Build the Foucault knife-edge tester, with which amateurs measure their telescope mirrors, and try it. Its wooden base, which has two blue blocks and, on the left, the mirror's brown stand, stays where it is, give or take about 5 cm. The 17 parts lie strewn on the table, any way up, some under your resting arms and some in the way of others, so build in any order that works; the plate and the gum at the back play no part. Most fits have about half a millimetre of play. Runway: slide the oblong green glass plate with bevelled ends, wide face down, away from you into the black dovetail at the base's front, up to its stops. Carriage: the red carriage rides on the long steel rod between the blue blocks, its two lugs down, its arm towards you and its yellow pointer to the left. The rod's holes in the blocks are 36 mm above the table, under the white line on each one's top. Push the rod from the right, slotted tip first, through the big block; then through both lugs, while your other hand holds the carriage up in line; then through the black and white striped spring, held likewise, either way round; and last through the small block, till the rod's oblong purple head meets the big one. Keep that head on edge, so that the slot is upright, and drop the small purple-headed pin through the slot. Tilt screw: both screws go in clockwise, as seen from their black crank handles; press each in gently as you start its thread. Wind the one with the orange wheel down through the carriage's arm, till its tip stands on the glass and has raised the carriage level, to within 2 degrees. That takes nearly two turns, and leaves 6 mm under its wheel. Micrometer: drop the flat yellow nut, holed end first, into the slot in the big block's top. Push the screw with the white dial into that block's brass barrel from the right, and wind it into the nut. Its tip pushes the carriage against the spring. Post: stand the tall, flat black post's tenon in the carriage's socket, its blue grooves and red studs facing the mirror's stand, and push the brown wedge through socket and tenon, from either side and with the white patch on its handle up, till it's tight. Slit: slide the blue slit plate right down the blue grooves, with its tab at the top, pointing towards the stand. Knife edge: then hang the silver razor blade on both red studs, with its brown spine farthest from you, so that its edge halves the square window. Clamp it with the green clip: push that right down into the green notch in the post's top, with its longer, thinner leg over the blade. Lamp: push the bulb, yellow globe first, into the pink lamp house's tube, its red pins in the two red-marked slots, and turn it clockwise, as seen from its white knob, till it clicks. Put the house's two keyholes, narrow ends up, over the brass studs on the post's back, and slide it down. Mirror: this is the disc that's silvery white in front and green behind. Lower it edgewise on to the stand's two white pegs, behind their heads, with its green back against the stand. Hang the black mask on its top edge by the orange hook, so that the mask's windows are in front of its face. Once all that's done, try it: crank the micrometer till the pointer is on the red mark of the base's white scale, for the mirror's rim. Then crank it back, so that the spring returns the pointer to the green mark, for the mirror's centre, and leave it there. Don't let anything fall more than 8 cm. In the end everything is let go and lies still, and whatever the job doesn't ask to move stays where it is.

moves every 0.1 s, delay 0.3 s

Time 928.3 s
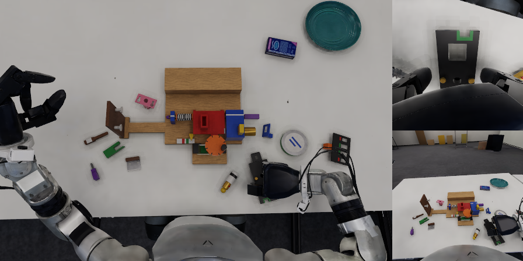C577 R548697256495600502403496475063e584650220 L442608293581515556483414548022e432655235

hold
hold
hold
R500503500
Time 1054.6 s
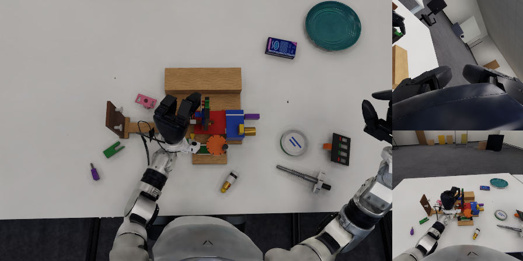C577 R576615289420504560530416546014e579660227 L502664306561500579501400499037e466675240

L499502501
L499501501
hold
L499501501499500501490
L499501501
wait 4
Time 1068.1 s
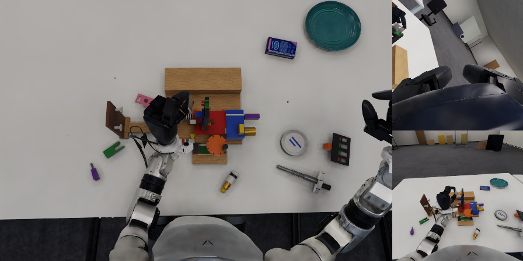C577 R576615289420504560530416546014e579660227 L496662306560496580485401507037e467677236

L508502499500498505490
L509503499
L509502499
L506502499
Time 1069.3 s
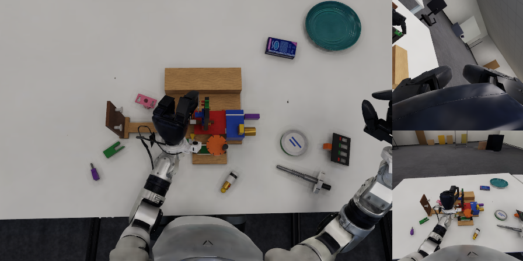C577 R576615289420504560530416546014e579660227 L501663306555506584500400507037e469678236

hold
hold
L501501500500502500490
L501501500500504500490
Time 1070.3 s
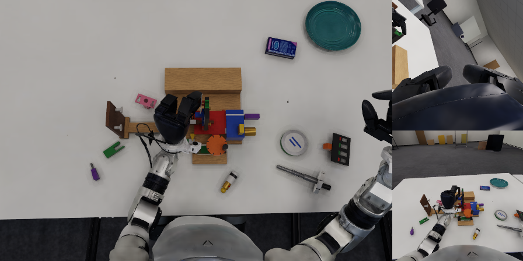C577 R576615289420504560530416546014e579660227 L502663306561505579501400506037e468677237

hold
hold
hold
hold
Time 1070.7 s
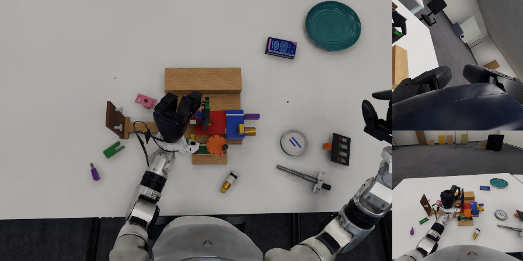C577 R576615289420504560530416546014e579660227 L503663306565505576501400506037e467676238

hold
hold
L499500501
L500500501500499499490
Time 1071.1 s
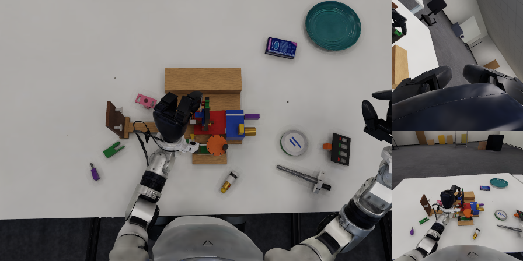C577 R576615289420504560530416546014e579660227 L503663306565505576500400507037e467676239

hold
hold
hold
L501500500
L502500500
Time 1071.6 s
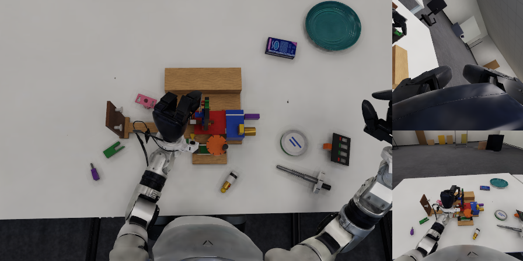C577 R576615289420504560530416546014e579660227 L502663306565506576501400507037e467676239

L502500500
L503500500
L503500500
L504500500
L504500500
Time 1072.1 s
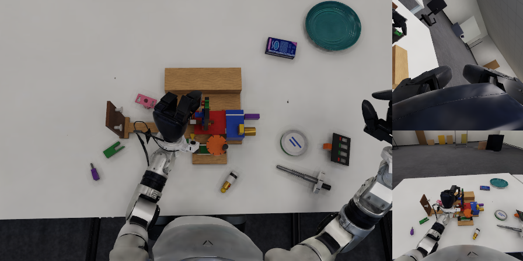C577 R576615289420504560530416546014e579660227 L502663306564505576500400507037e467676239

L504500500
L504500499
L505500499
L505500499
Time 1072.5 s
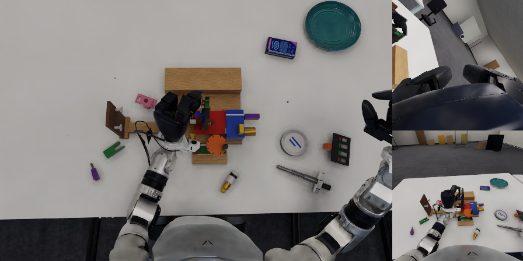C577 R576615289420504560530416546014e579660227 L503663307564505577499400507037e467676239

L504500499
L504500499
L504500499
L503500499
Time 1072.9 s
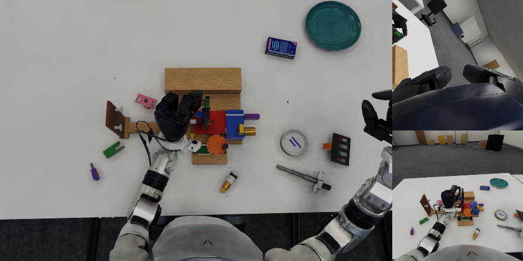C577 R576615289420504560530416546014e579660227 L503663307564505577499400507037e468676239

L503500499
L502500500
hold
L500500500
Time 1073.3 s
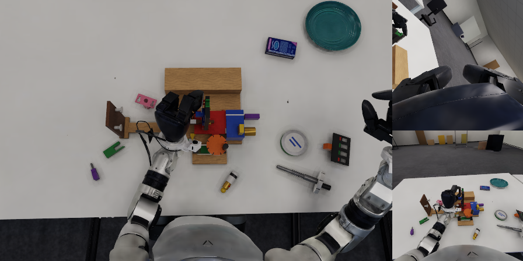C577 R576615289420504560530416546014e579660227 L503663307564505577499400507037e468676239

hold
hold
hold
L500500500500500502490
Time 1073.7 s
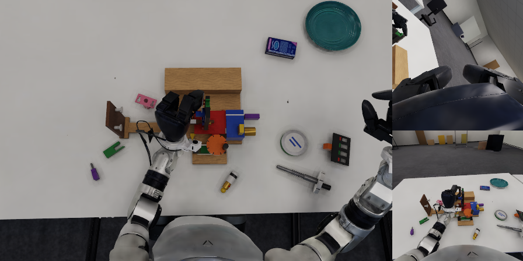C577 R576615289420504560530416546014e579660227 L504663307564505577500400507037e468676239

L500500500500500504490
L500500499500499505490
L499500499500499505490
L498500499500499505490
L498500500500499505490
L498500500500498505490
L498500500500498505490
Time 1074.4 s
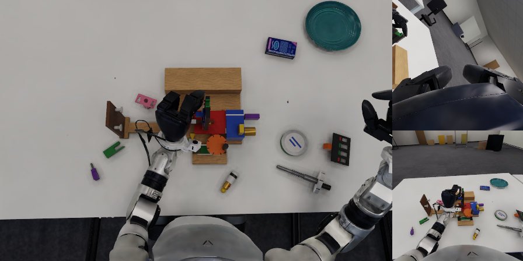C577 R576615289420504560530416546014e579660227 L504663307564509577505400507037e467676239

L498500500500499503490
L498501500
L498501500
L498501500
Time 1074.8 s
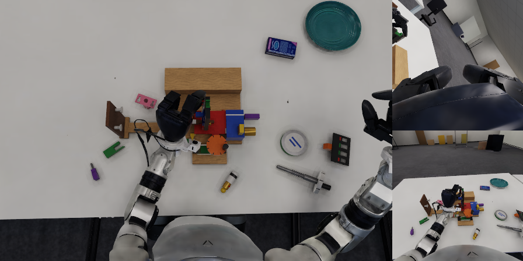C577 R576615289420504560530416546014e579660227 L504663306563512577511401507037e466676238

L498501500
hold
L499501500500499500520
L499500500500499500520
L499500500500499500512
L498499500500499500509
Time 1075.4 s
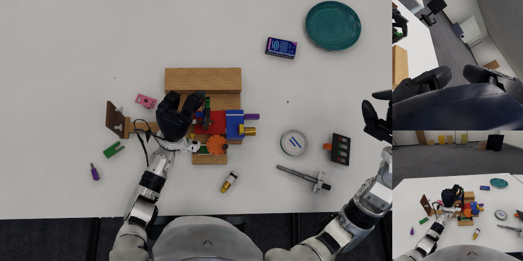C577 R576615289420504560530416546014e579660227 L504663306563513577512401507037e466676238

L498500500500499500507
L499500501500500500506
L499499501500500500505
L500500501500500500505
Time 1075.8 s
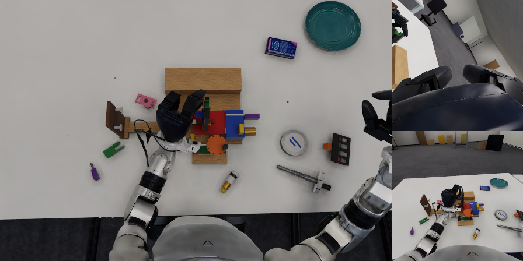C577 R576615289420504560530416546014e579660227 L504663306563513577512401507045e466676238

L500499500
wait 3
L489499499
L479498497
L469487493501498499500
L464475491501495498500
L456462487498490498500
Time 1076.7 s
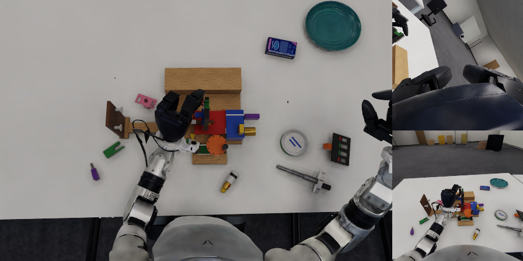C577 R576615289420504560530416546014e579660227 L502663306562513577513401507046e464677237

L449457485495485498500
L441462480489481498491
L436470478484479498491
L435487475478478496495
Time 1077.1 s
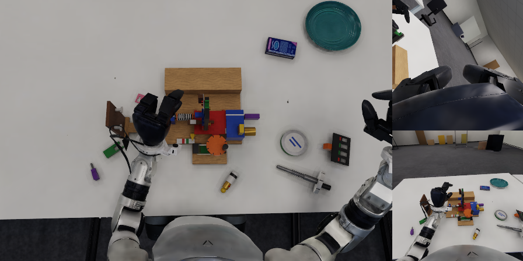C577 R576615289420504560530416546014e579660227 L489655303556516582513401510046e457678232

L437498473475478494500
L443512473472479492500
L448519473471481491500
L455530474470483488500
